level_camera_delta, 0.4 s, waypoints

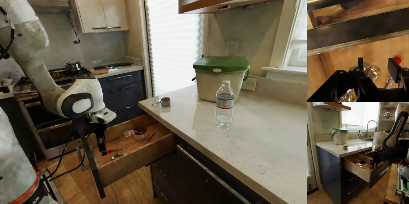R -270 468 552, -2 100 -2, -34 2 94, 45. Camera 380, -3 40 92, 100 8 0

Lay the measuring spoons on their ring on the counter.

R591522519502549497483
